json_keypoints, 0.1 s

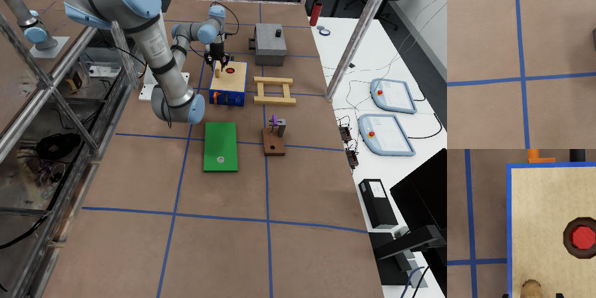R 322 -11 155, 0 0 -100, 100 -4 0, 50. L 514 795 249, 12 -2 -99, -9 -100 1, 88. Camera 421 -1147 986, -3 58 -82, 100 6 1
{"right": {"points": [322.0, -10.9, 274.9, 287.3, -9.2, 154.8, 357.4, -12.3, 155.0]}, "left": {"points": [499.2, 798.3, 367.9, 509.0, 741.8, 249.6, 518.1, 848.9, 248.0]}}

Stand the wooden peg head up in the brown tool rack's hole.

{"right": {"points": [321.8, -11.6, 260.9, 287.3, -10.2, 140.8, 356.8, -13.5, 141.0]}}
